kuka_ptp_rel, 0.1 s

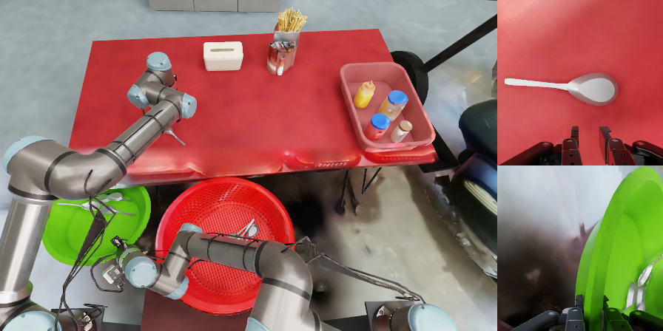R joints 158 -23 59 -166 -102 111, 282 413 -28, 43 50 -75, 57 49 66, 18. L joints 64 -34 49 -107 -90 14, 811 258 45, 2 -1 -100, 63 77 1, 26. Camera -2 -2 1078, 49 -4 -87, -2 -100 3

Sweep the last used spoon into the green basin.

R: GRIP(0.2)
L: PTP_REL {A1 0.03, A2 0.10, A3 0.60, A4 -0.54, A5 -0.06, A6 0.16}
L: GRIP(25.9)
